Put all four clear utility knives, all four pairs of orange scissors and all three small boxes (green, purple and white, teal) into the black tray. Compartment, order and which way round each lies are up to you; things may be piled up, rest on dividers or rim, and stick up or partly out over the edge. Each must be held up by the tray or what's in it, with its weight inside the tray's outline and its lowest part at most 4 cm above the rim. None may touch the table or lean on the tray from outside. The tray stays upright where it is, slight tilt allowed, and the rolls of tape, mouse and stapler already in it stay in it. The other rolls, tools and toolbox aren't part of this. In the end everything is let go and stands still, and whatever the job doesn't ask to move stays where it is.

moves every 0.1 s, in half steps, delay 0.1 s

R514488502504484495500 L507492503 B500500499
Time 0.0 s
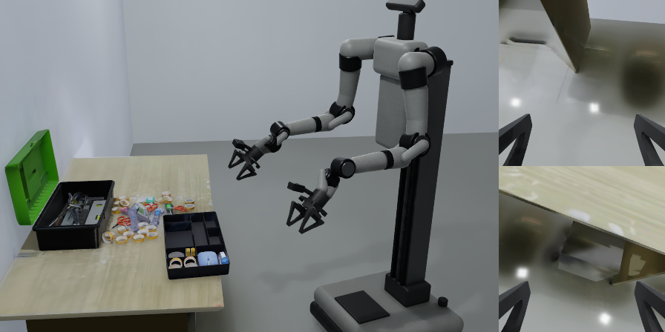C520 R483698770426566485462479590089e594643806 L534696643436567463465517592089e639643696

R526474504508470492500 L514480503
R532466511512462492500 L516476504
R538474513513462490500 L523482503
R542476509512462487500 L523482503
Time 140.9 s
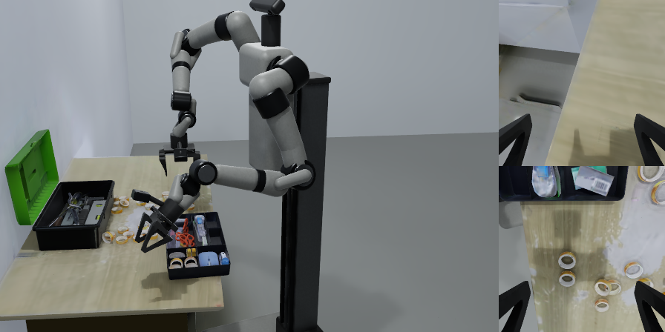C520 R440669691499600500401499483089e445566751 L427672571435566462465518592089e534641621

R506500502
R506500500
R506502500
R504502500
R504502502
hold
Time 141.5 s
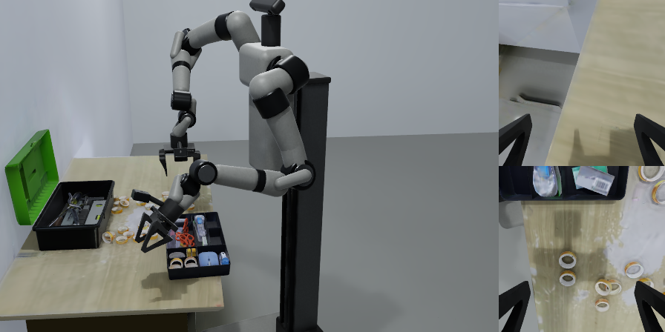C520 R441669691500600500401500483089e445566751 L427672571435566462465518592089e534641621

hold
hold
hold
hold
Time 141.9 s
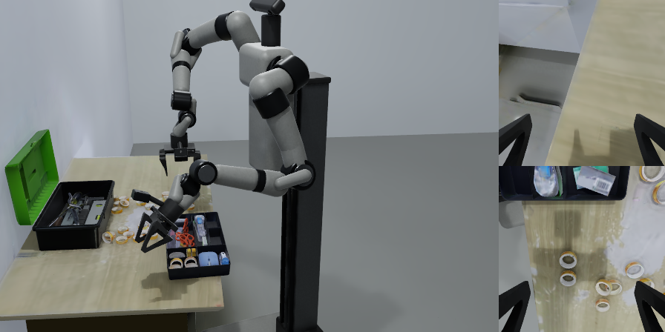C520 R441669691500600500401500483089e445566752 L427672571435566462465518592089e534641621

hold
hold
hold
hold
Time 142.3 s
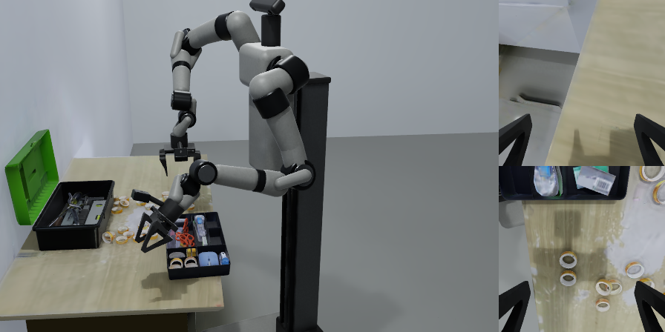C520 R441669691500600500401500483089e445566752 L427672571435566462465518592089e534641621

hold
hold
hold
hold
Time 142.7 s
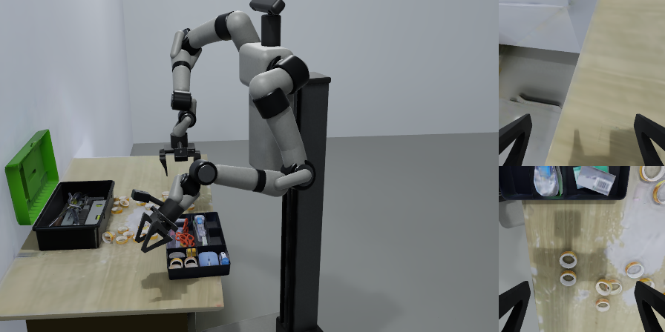C520 R441669691500600500401500483089e445566752 L427672571435566462465518592089e534641621

done
